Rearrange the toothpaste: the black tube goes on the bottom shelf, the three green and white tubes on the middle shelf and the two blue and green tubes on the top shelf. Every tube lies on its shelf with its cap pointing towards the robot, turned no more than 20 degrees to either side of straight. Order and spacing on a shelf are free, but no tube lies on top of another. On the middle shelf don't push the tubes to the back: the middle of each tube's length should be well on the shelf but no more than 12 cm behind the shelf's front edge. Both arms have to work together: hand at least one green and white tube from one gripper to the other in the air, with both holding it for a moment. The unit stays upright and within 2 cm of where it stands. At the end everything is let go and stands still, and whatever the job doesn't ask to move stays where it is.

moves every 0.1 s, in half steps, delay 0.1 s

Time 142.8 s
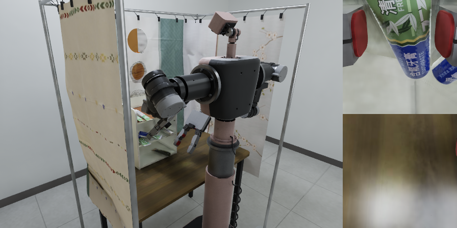C521 R521673556450576458436500577106e619615566 L471657571443576531453501412059e495590492

L498502492499500498506
L496502495
L497502497
L499502496
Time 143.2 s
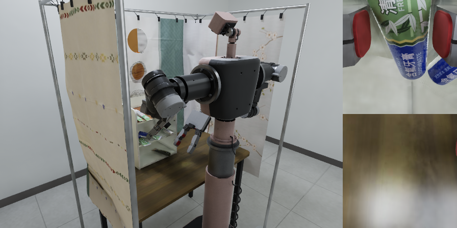C521 R521673556450576458436500577106e619615566 L471657571444577531453502412056e494590491

L498500494
L496500495
L497500497e491494505
L499502498498500501480e493492506
